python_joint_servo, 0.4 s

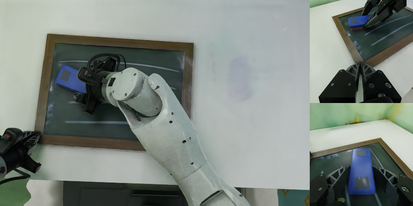R joints -77 -99 56 -85 -35 43 50, 385 198 26, 24 66 -71, 94 -35 0, 57. L joints 131 -75 -124 -124 16 32 -65, 242 310 24, 49 -31 -81, -54 -84 -1, 0. Camera 155 2 960, 19 1 -98, 4 -100 0
right.servo_j([-1.345, -1.731, 0.975, -1.480, -0.612, 0.757, 0.869])
right.gripper.move(0.057)
left.servo_j([2.286, -1.309, -2.168, -2.168, 0.287, 0.553, -1.136])
left.gripper.move(0.000)

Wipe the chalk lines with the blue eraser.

right.servo_j([-1.343, -1.739, 0.972, -1.476, -0.615, 0.759, 0.863])
right.gripper.move(0.016)
left.servo_j([2.289, -1.307, -2.166, -2.164, 0.289, 0.559, -1.138])
